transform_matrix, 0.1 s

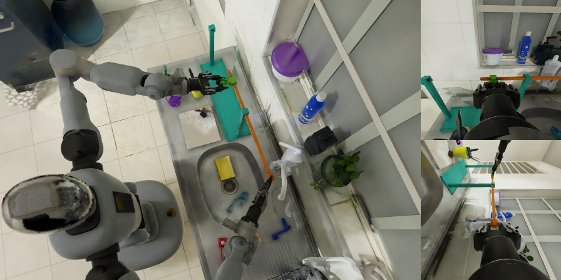R 618 -58 311, 70 71 0, 0 0 100, 26. L 576 379 322, 93 -4 -37, -3 -100 2, 44. Camera 347 -166 1444, 8 28 -96, 96 -29 0
right matrix: -0.715 -0.004 0.699 0.618 0.699 0.001 0.715 -0.058 -0.003 1.000 0.002 0.311; gripper: 0.026
left matrix: 0.367 -0.030 0.930 0.576 0.008 -0.999 -0.035 0.379 0.930 0.020 -0.366 0.322; gripper: 0.044

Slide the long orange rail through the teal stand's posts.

right gripper: 0.000
left matrix: 0.368 -0.037 0.929 0.575 0.005 -0.999 -0.042 0.351 0.930 0.020 -0.367 0.322; gripper: 0.000
